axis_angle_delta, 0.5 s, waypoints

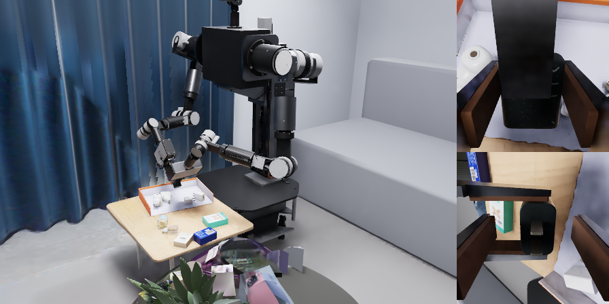R 445 62 143, 0 71 -70, 1 -70 -71, 47. L 444 79 131, 0 -71 -71, -100 0 0, 34. Base. Camera 1198 1642 898, -52 -78 -34, -83 55 0

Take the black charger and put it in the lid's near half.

right position: -0.1 1.2 -1.3; rotation: -0.20 0.96 0.19 0.5; gripper: 0.4
left position: 0.0 0.0 0.0; gripper: 2.9
base: 0.0 0.0 0.0
